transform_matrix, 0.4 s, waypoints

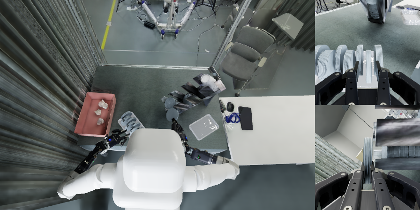R 366 -154 223, 95 30 0, 19 -59 -78, 11. L 300 185 120, 59 -70 -42, -77 -64 -1, 35. Camera -15 -25 1223, 44 -1 -90, 1 -100 2
right matrix: 0.236 0.190 0.953 0.366 -0.746 -0.593 0.303 -0.154 0.623 -0.783 0.002 0.223; gripper: 0.011
left matrix: 0.263 -0.766 0.586 0.300 -0.323 -0.642 -0.695 0.185 0.909 -0.006 -0.416 0.120; gripper: 0.035

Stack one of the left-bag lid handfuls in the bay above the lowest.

right matrix: 0.250 0.185 0.950 0.446 -0.749 -0.584 0.311 -0.117 0.613 -0.790 -0.007 0.234; gripper: 0.000
left matrix: 0.266 -0.774 0.575 0.308 -0.326 -0.633 -0.702 0.171 0.907 0.000 -0.421 0.072; gripper: 0.033
